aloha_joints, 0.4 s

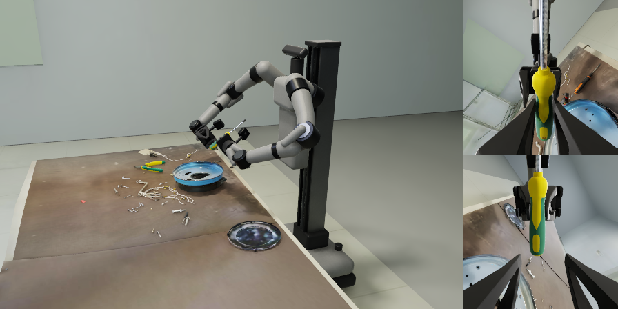R joints -36 55 -58 -81 -19 -75 3, 367 -100 206, 1 100 0, 57 -1 82, 51. L joints -30 53 -59 -108 -17 -48 -5, 330 -39 224, -1 -100 0, -58 1 -82, 21. Camera 923 1697 825, -33 -88 -34, -94 35 0
[-0.525, 0.925, -1.036, -1.882, -0.293, -0.834, -0.089, 0.24, -0.633, 0.951, -1.010, -1.411, -0.337, -1.315, 0.059, 0.56]

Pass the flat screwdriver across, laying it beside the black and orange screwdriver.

[-0.535, 0.929, -1.032, -1.892, -0.293, -0.825, -0.086, 0.00, -0.638, 0.951, -1.018, -1.417, -0.329, -1.306, 0.056, 0.57]
